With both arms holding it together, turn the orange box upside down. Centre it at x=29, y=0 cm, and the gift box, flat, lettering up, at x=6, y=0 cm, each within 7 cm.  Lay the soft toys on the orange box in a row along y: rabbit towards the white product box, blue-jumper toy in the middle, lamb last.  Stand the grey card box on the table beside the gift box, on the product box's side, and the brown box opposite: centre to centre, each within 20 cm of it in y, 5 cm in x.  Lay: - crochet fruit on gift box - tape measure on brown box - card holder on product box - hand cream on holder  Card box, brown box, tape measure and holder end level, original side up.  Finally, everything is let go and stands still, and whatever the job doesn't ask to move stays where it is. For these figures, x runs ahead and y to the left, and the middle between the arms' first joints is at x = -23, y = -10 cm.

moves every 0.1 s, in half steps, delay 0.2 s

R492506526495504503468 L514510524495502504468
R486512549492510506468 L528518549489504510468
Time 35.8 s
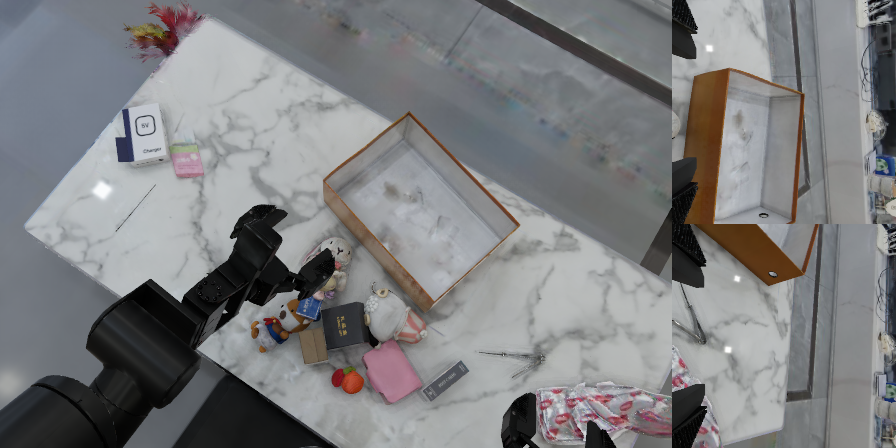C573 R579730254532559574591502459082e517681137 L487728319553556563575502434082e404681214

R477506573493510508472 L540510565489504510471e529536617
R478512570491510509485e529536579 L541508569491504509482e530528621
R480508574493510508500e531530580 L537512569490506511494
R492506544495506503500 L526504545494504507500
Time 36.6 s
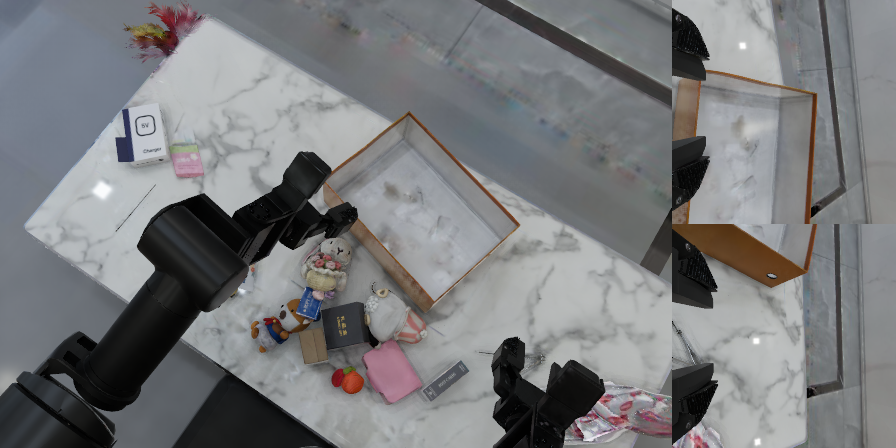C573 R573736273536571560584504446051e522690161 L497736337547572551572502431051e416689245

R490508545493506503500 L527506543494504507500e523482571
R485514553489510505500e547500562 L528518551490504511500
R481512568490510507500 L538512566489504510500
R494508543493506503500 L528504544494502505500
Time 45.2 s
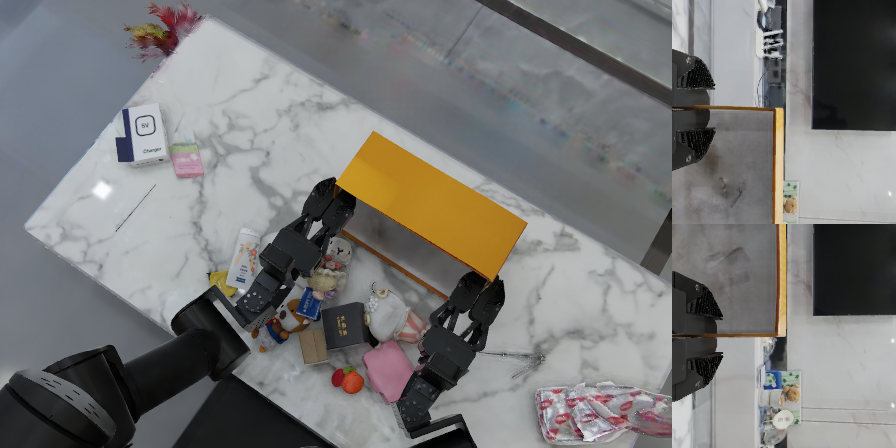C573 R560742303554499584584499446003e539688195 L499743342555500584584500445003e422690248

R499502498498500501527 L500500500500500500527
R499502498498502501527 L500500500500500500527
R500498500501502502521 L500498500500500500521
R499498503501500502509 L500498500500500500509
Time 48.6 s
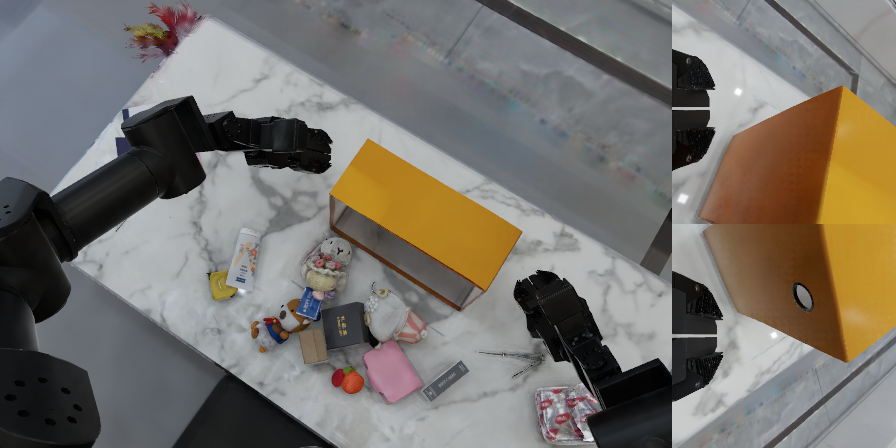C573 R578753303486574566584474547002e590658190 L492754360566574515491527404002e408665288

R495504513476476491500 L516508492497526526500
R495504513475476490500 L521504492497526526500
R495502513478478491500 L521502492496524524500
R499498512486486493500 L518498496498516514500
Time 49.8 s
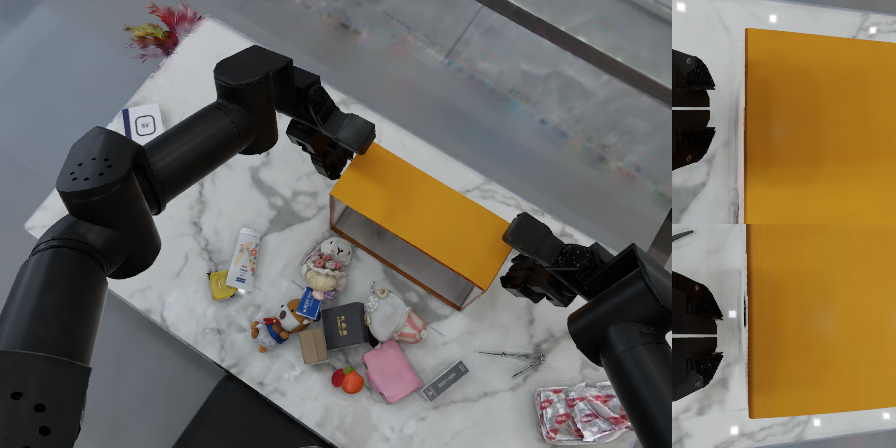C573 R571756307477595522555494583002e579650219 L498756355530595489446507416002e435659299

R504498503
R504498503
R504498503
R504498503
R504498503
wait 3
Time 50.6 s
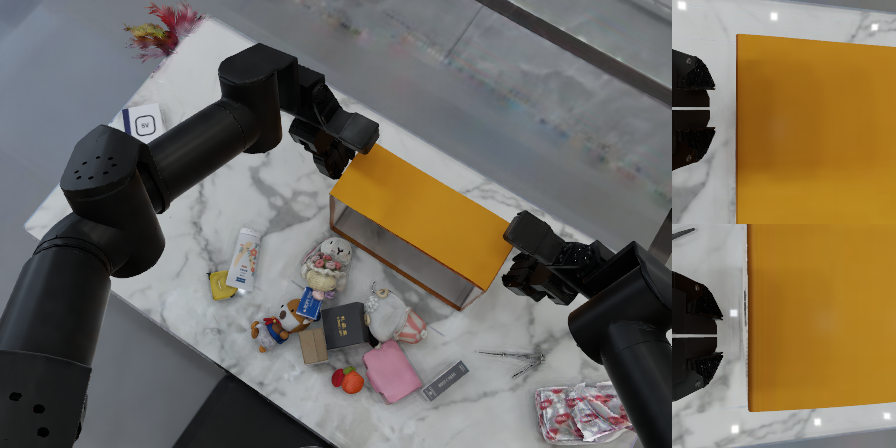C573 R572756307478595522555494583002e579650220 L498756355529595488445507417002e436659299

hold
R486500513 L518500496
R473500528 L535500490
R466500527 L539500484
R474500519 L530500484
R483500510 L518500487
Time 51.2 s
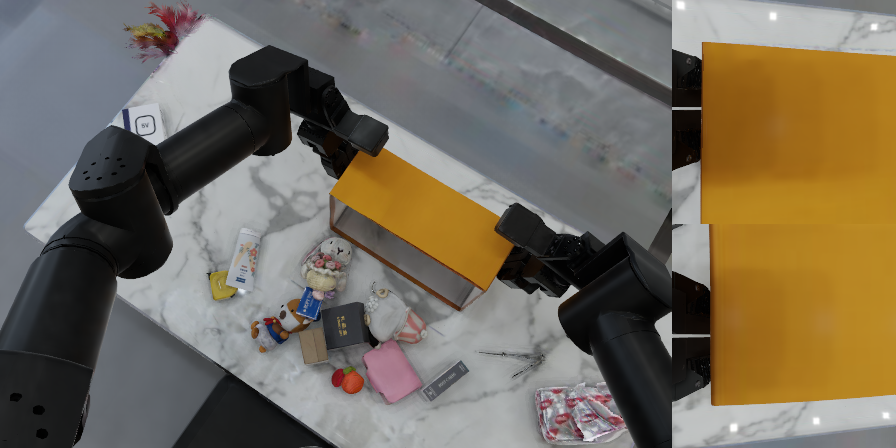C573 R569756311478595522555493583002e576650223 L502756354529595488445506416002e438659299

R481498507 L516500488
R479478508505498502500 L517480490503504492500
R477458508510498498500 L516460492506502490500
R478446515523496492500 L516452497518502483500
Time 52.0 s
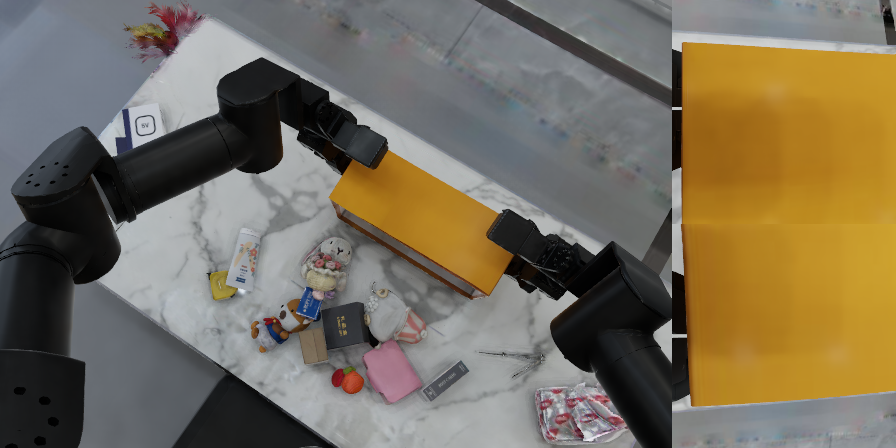C573 R571748313491592538554473580002e584648216 L505747355538592505447527419002e421659297

R471466509533496485500 L512470497531502477500
R476474511533496482500 L515478495531504477500
R476484509532496483500 L513486494529504477500
R476496505530494484500 L514494491529504477500
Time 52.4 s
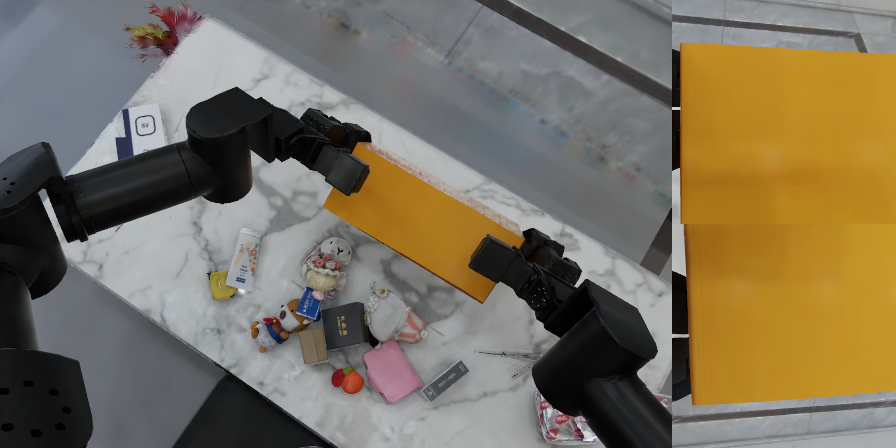C573 R572740316506580559547445570002e589650207 L506740357553580527454554430002e408660292

R478500506532494483500 L515498490531502477500
R478504506533496485500 L515502489529502477500
R478508504533496485500 L514504487529504477500
R478516504532496483500 L515514489529504477500
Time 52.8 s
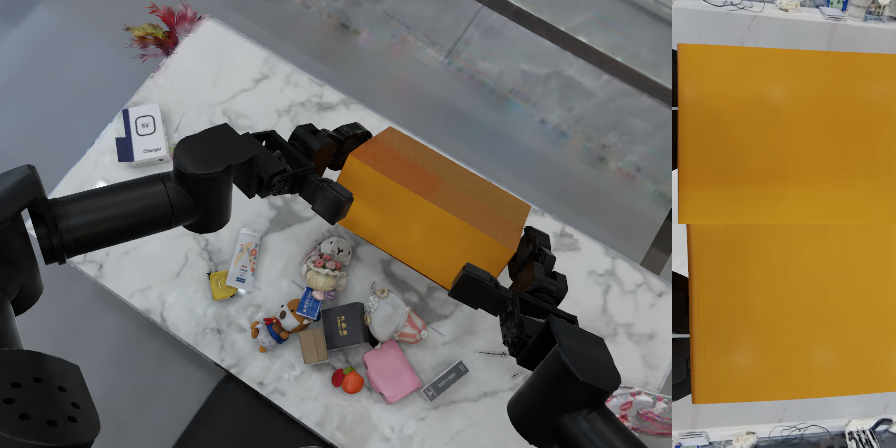C573 R573738318517562577535423554002e587656202 L507739360564562545465576446002e402662287

R478528501529496482500 L513526485529504477500
R478542500529496482500 L511540481529504477500
R479550499532498483500e430566498 L513548481529504477500
R479552497526498485500e426562502 L513548481525504482500
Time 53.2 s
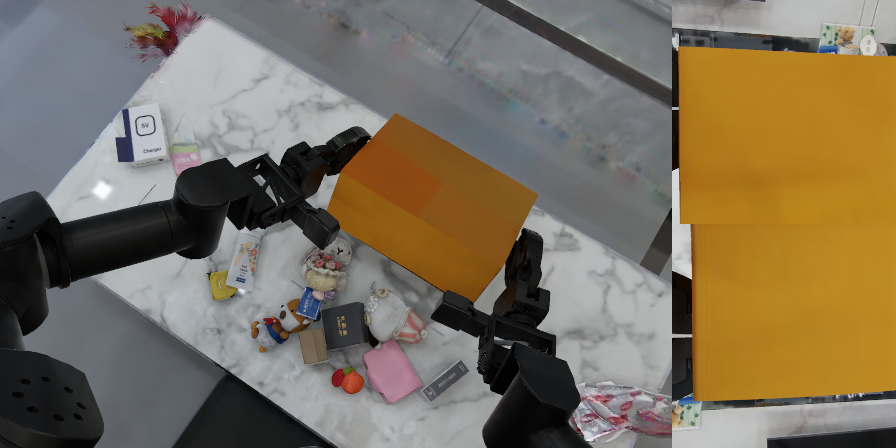C573 R573740319524538589521408533002e581665200 L508741361573538557478592467002e404668282

R482548495523498487500 L516540482523504483500
R485534501514498493500 L517528485514504487500
R487532500 L517526485504504494500
R486520502503498501500 L517514490
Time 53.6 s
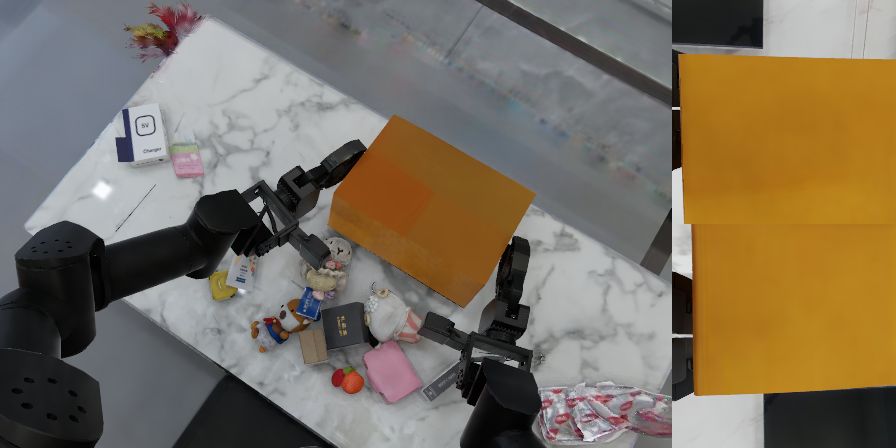C573 R572749318527517595509402516002e568675201 L507750360576518562489598486002e415676278

R486514502 L515510490
R487514500 L512510492
R487514502 L510510493
R489514501 L508512494
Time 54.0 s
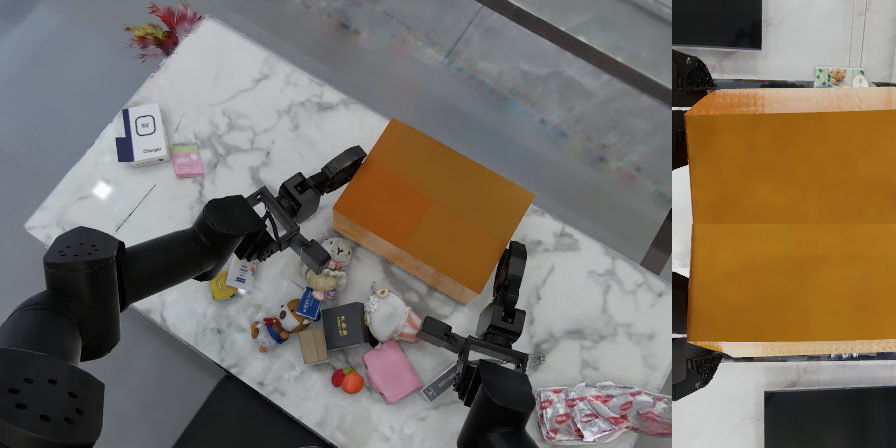C573 R573753318527516595507401514002e563678203 L507754360577516562490599487002e422678278

R488514499 L506514493
R488512499 L506510493
R488508499 L506504493
R488506499 L507502492
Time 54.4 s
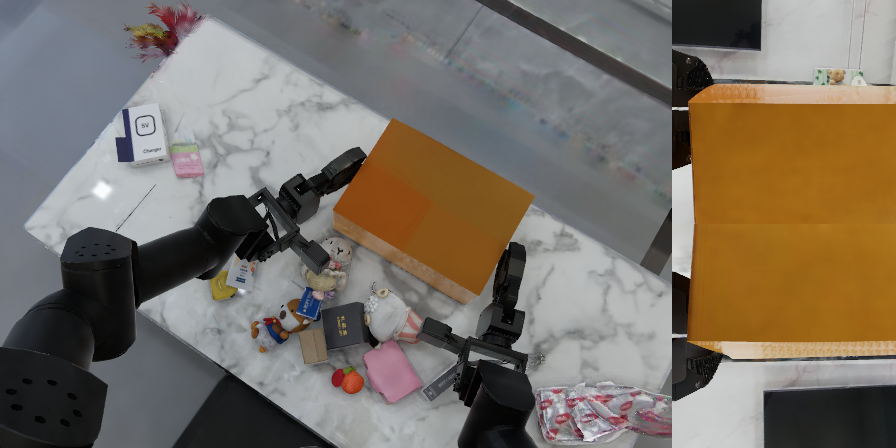C573 R573755318527515595507401514002e561678204 L507756360577515562491599487002e426679278

R488504499 L507500492
R488504499 L506500493
R488504499 L506500493
R488504499 L506502493
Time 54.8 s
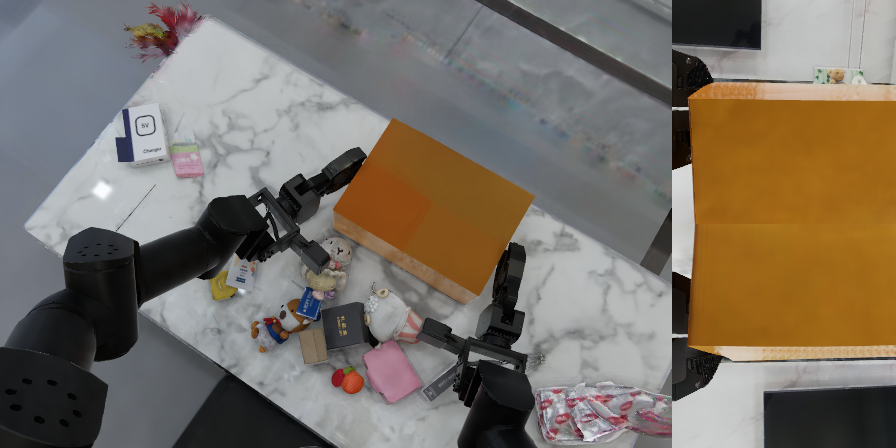C573 R573755318527515595507401514002e560679204 L508756360577515562491599487002e426679278

R488504499 L506502493
R488504499 L506502493
R488504499 L506500493
R489502501 L506500493
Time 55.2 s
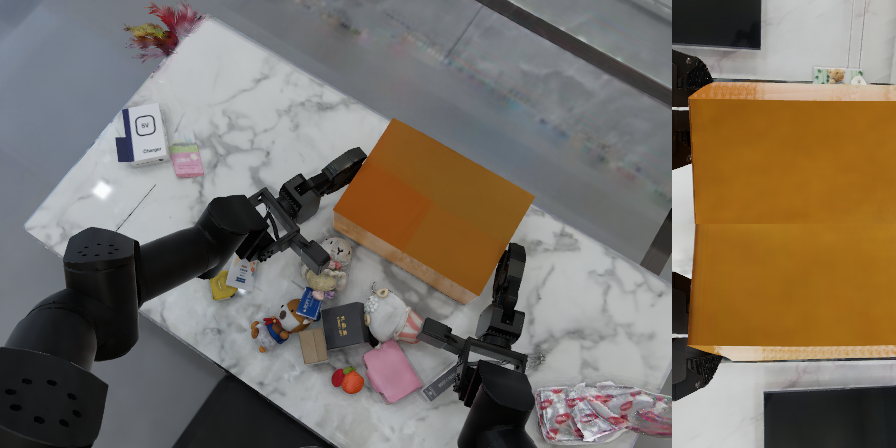C573 R573756318527515595508401514002e560679204 L508756360577515562491599487002e426679278

R489502501 L506500493
R490502502 L506502493
R490502502 L506502493
R492500502 L506502493
R492500502 L507500492
R492500502 L507500492
R494500501 L507500492
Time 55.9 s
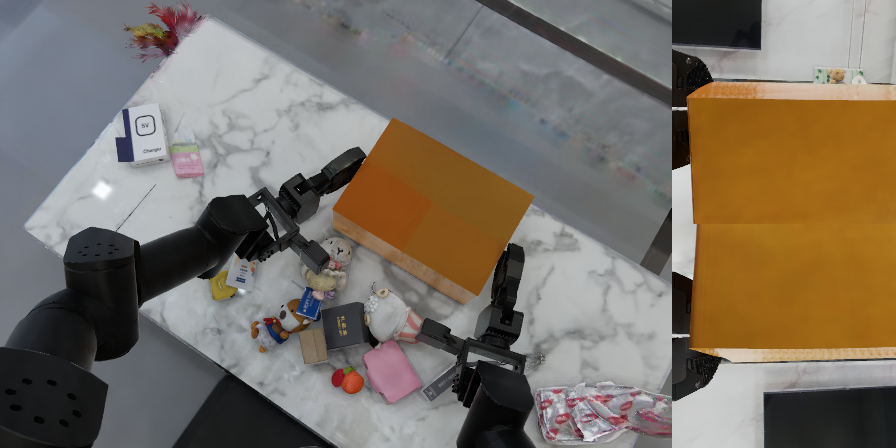C573 R573756318527516595508401514002e560679204 L507756361577515562491599487002e426679278

R494500501 L507500492
R492500502 L506500490
R492500502 L507500492
R492500502 L507502492
R492498502 L506502493
R508494489 L483494506
R524488480 L458486520
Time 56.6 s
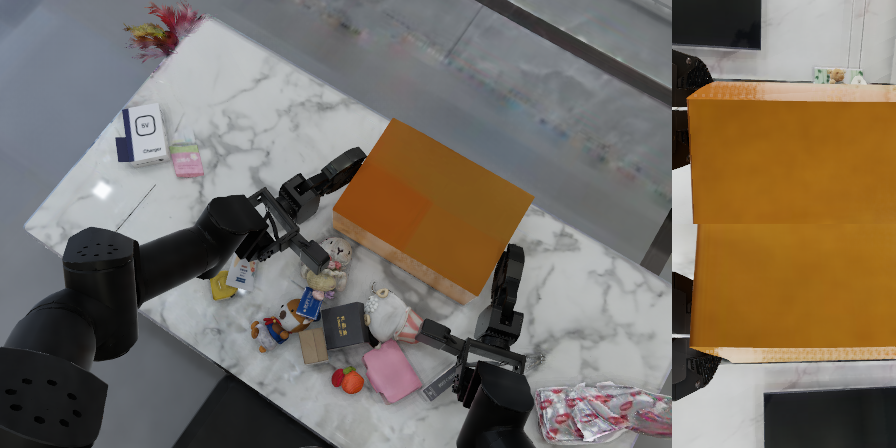C573 R573756318527516595508401514002e561679203 L507756360577515562491599487002e425678278

R527482474495500503500 L450476517489488496500
R527478472489500505500 L453470509478474495500
R510466475486498509500 L468468484473472490500
R501464475480498509500 L466466480473472490500
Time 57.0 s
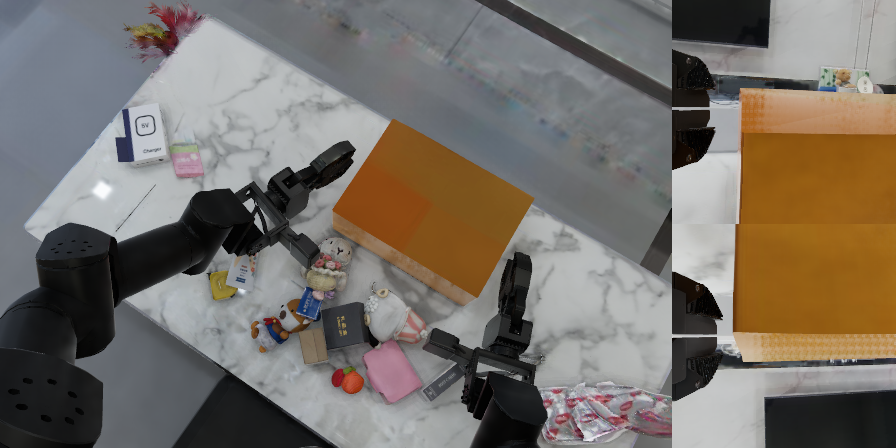C573 R575754313525519595510402517002e568676198 L502753362575518564493598481002e417677278

R495460476479498512500 L465468481472474493500
R490456478481498511500 L466466485474474492500
R492458477481498511500 L468468484474472492500
R493462477479496512500 L469470481472472493500
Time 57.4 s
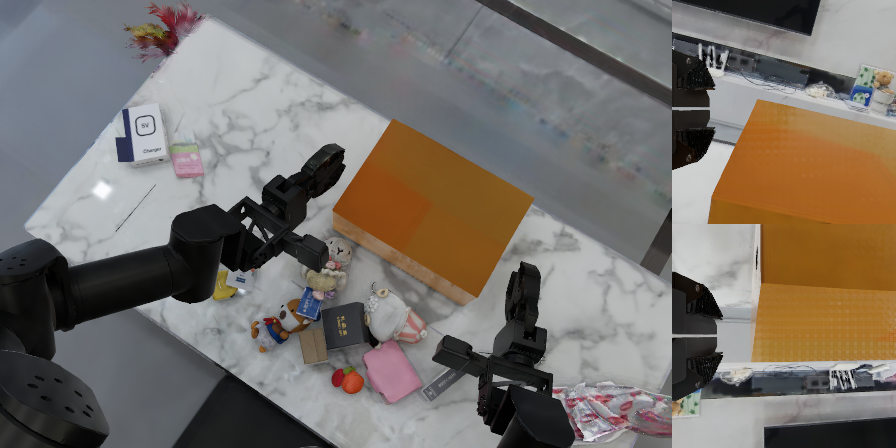C573 R575749307521536591518407532002e581668190 L497746357563528573504592461002e402674272

R495464476478498510540 L473474480474474492500
R492466477480498509540 L475478479474474492500
R484472481481498511540 L479490474472472493540
R489478481478498510540 L485492472472472493540
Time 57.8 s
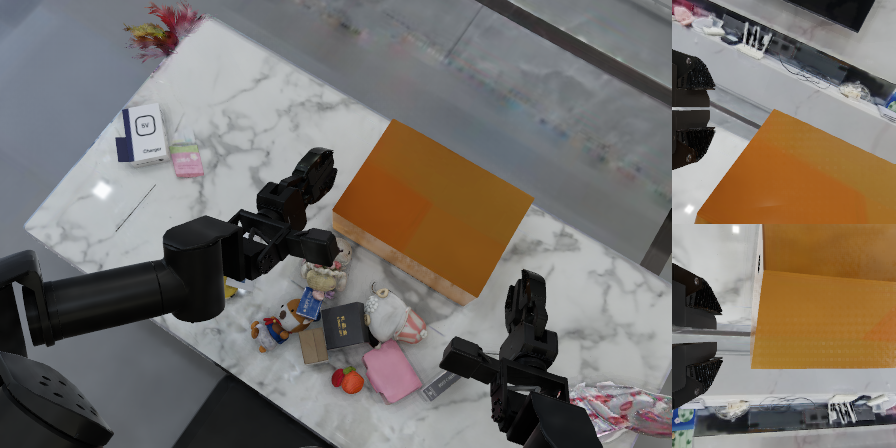C573 R572743301515552584525416548021e590660186 L492741353550539577518582446002e396673268

R483484484478498510533 L491500467472474493540
R481490487480498509522e507488501 L491506467474474492540
R476498487478500510510e503496505 L493512461473472490540
R476502487478500510500 L493514461474472492532
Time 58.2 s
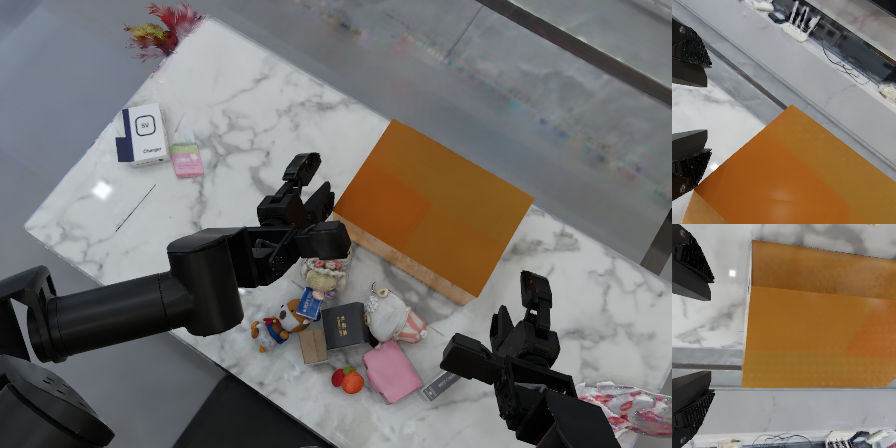C573 R566741297507566574531428562067e593655186 L490740346538552576533569436044e397676263

R471504490479498512500 L495514461472474493519
R472504493480500509500 L496516460472472493508
R473506495480500509500 L495514462474472492500e554534455
R470506492478498510500 L496516460472474491500
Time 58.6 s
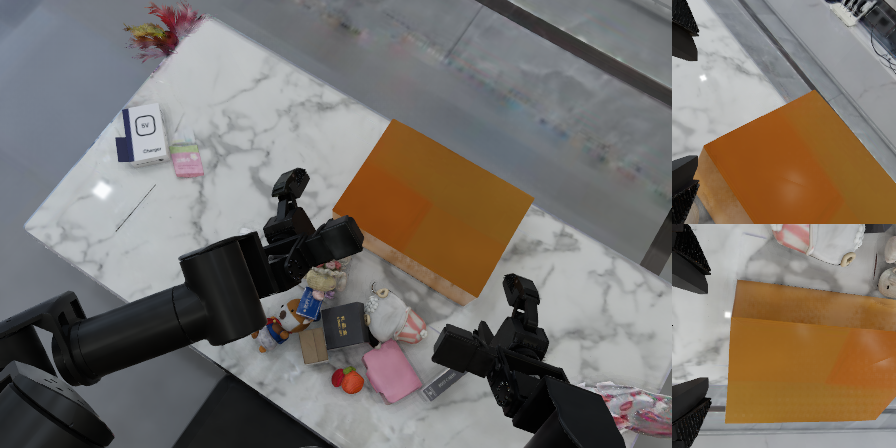C573 R558743293500579562535442574074e593654189 L490743337527565571549554432081e404683256

R477506493478500510500 L495518461472472491500
R475508494480500509500 L496516460472472493500
R477508493480500509500 L496516458472472493500
R476510491478500510500 L497514461474472492500
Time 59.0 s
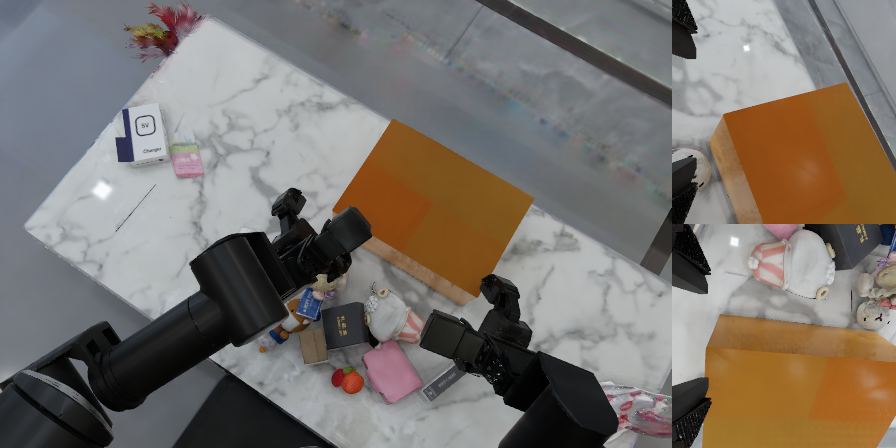C573 R549745290490587548538459583074e592654195 L490746328518577561565537433083e416689246

R475508494478500510500 L496516460474472492500
R475510494477500508500 L497518457472474491500e550506483
R478508495479500508500 L496518458472474491500e524502509
R482508495484500508500 L494516468475476494500
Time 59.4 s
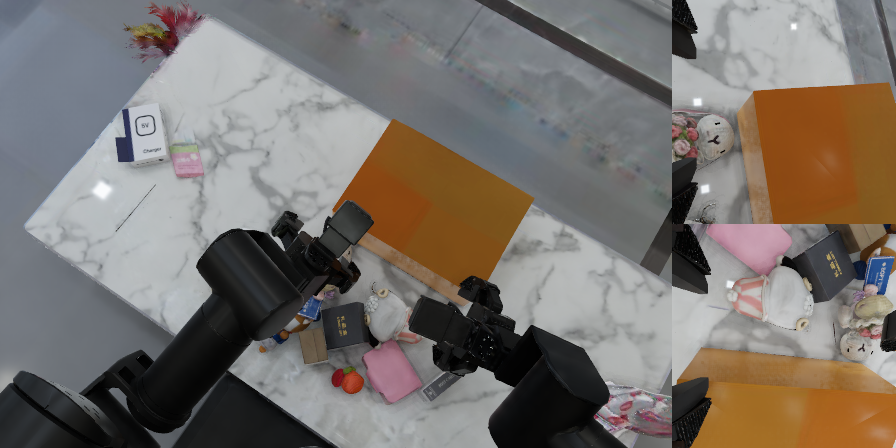C573 R540748287481593532539477589074e589654201 L490749318513587548578521441083e429692239

R493504499489502505500 L494512478482482495500
R497504499490502502500 L497510479485486496500
R498502501492502502500 L494510478486486498500
R500502500493502503500 L496510482488488497500
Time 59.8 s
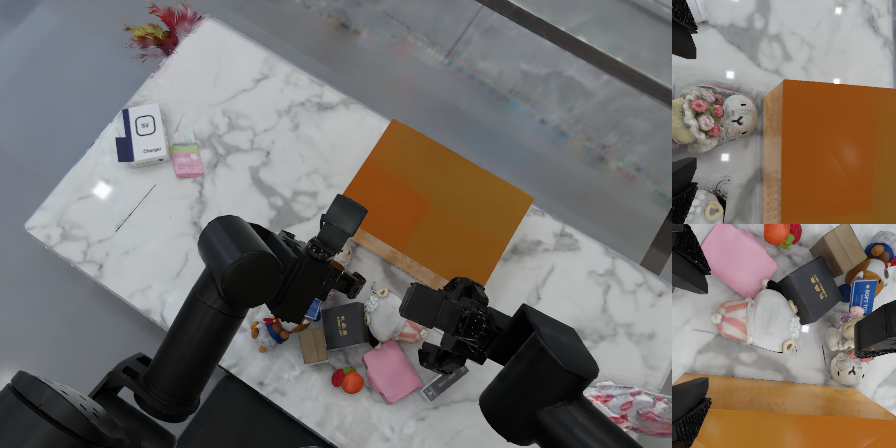C573 R534750285476595521539490592074e586654206 L490751312510593536587509451083e434692239

R502502499493502503500 L498508486489490496500
R504500503 L497508488490494498500
R501500502496502500500 L495508489491494500500
R498502501492502502500 L497506488492492497500
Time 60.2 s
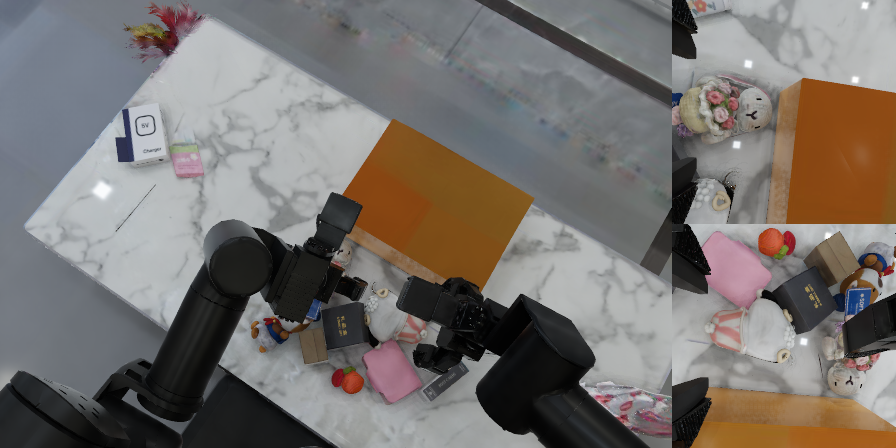C573 R532751284473595516539496592074e585654209 L491753308510595530590504457083e435692239

R498502501493500503500 L498506486490490498500
R505502502 L493506490494494501500
R512500501 L496504497
R510500502 L496502500e482500509
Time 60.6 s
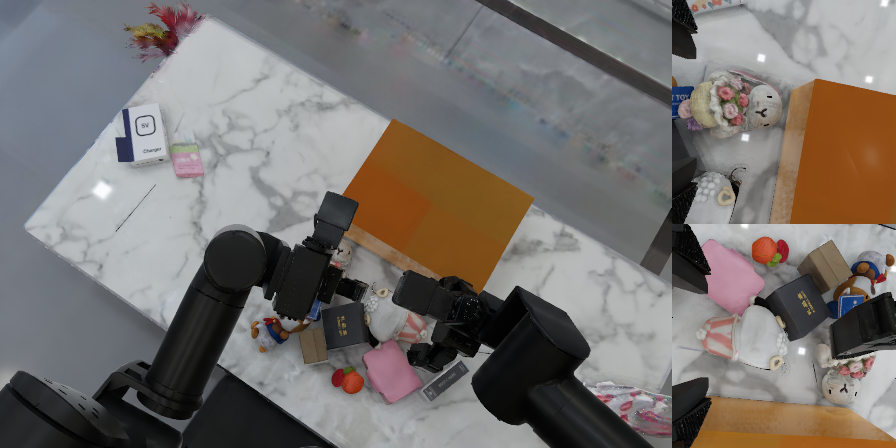C573 R530751283470595512538500592074e583655210 L491754305510596525593501462083e435692239

R510500502 L496502500e484500508
R510500502 L493506499
R509500500 L495504498
R509500500 L495504498
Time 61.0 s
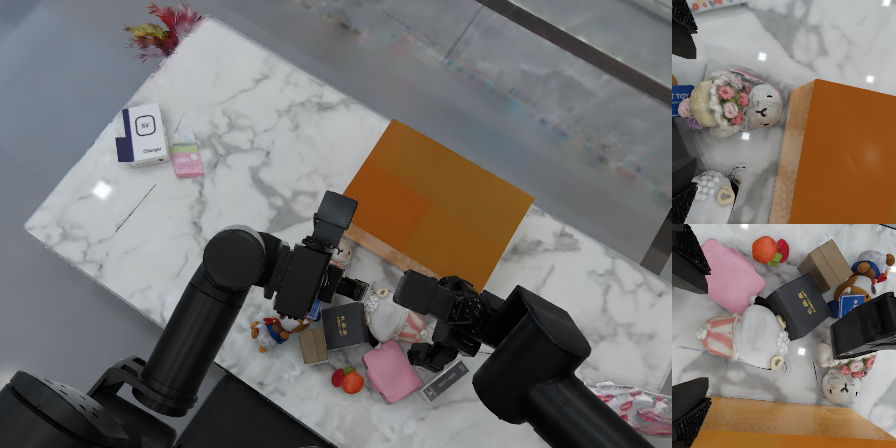C573 R530752284470595512538500592074e583654210 L491754306510596525593500463083e434692240

R507500501 L495504498
R507500501 L496504500
R507500501 L494502501
R507500501 L494502501
R507500501 L494502501
R506500499 L494502501
L494502501
L496502500
hold
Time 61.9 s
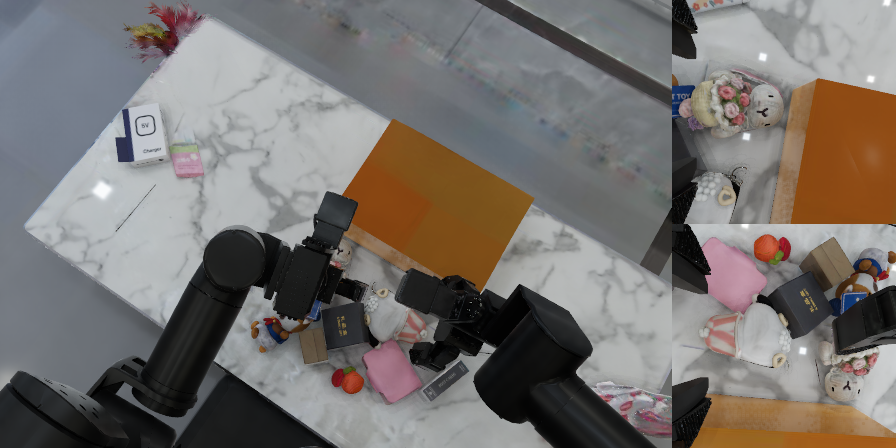C573 R531752284471595512539500592074e583654211 L490754305510596525593500463083e433692240

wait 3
R495524503
R486548504
R480566500 L500524509500496500500e467496520
R482572500 L499550516500490500500e455494530
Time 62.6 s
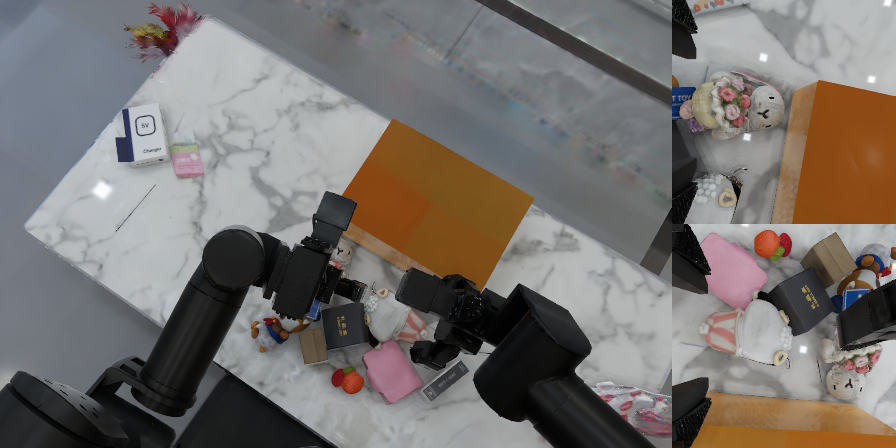C573 R530754285471595512539500592074e582655211 L490754305509597524593500463083e432692241

R486566502 L498560514
R486560502 L502558510
R486552502 L506550513
R487548500 L506546513e480492536
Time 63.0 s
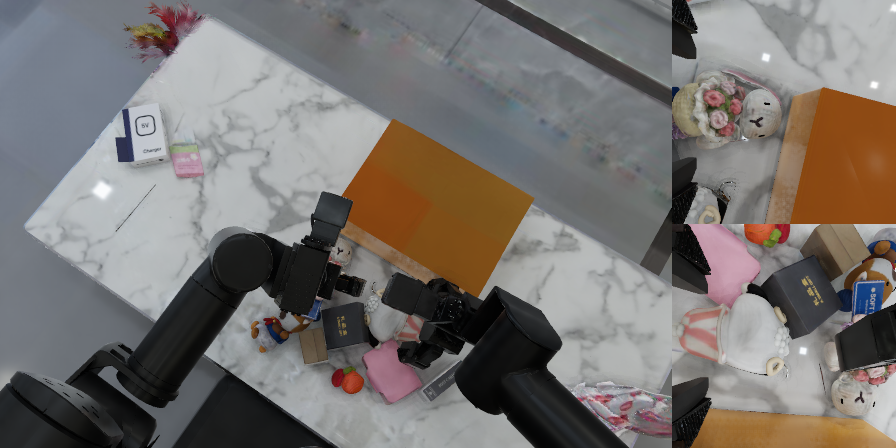C573 R527767286471595512538500592074e576661213 L490764308508597524594500467083e427691245

R493528499499502498494 L506526508500502500494e482492528
R499510498499502498494 L501508502500502500494
R500502500500500500488 L508498498501500497488
R497502499500500500488 L506498499502500499488
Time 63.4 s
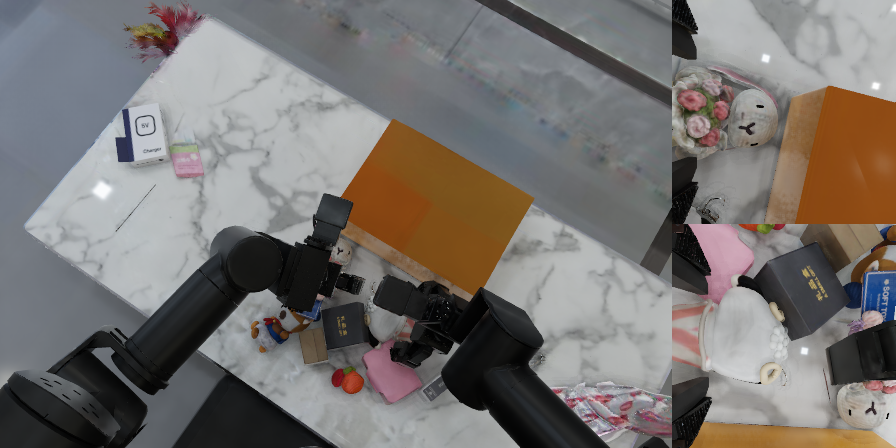C573 R525774286472595512539500592072e571665215 L490771310508597524594501467081e424690250

R497502499500500500488 L504500500500502500488
R497502499500500500488 L504500500500502500488
R496502500501500502488 L504498500500500500488
R496502500501500502488 L504498500500500500488
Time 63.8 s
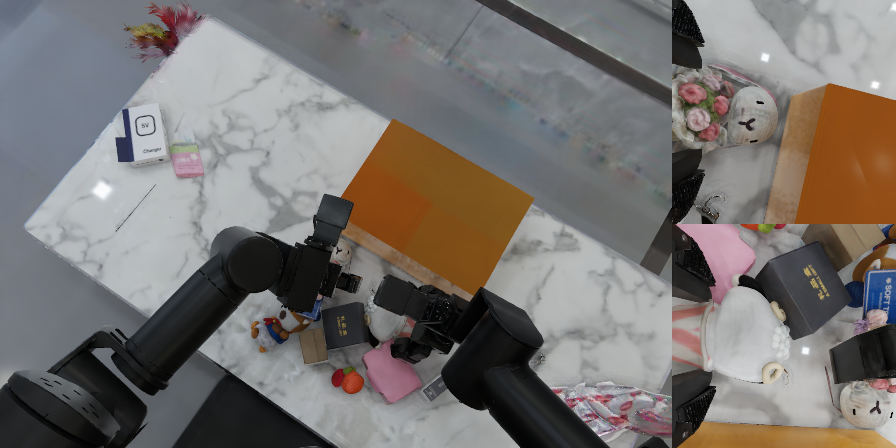C573 R525774286472595512539500592058e571665215 L490771310508597525594500467068e424690250

R497502499500500500488 L504498500500500500488
R497502499500500500488 L504500500499500498488
R497502499500500500494 L504500500501500497488
R497500499500500500494 L504500500501500497494
